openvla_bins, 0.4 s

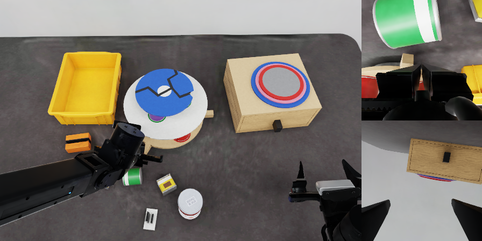R 322 103 641, 7 -71 70, -99 6 16, 88. L -122 75 769, 11 -14 98, -98 -16 9, 0. Camera 734, -1 -51 -86

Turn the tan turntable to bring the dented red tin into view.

128 128 128 128 128 128 255 153 139 123 128 97 78 0
